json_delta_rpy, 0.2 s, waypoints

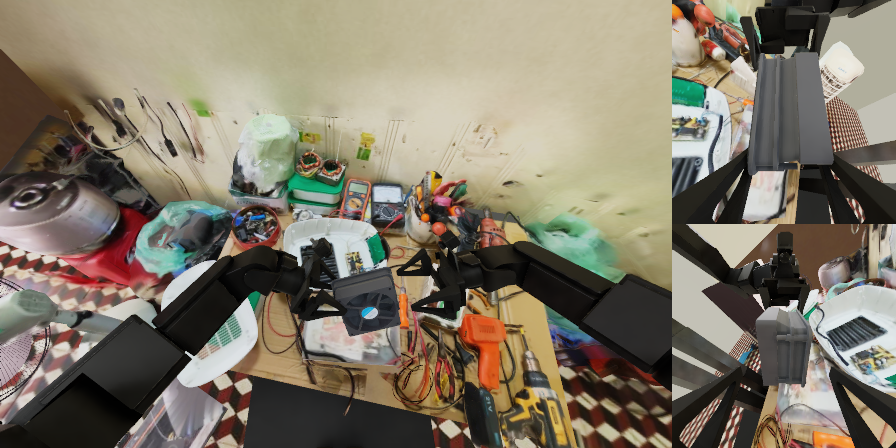R 377 -129 214, -19 96 -22, 86 5 -50, 98. L 360 13 201, -20 -87 -45, -86 -6 51, 66. Base. Camera 214 26 720, 53 -1 -85, 0 -100 1

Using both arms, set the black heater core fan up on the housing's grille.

{"right": {"position": {"x": -0.5, "y": -0.3, "z": -1.0}, "rotation": {"roll": -0.2, "pitch": -0.1, "yaw": 0.1}, "grip": 1.00}, "left": {"position": {"x": -0.2, "y": -0.2, "z": 1.2}, "rotation": {"roll": -0.1, "pitch": 0.0, "yaw": 0.0}, "grip": 0.24}}
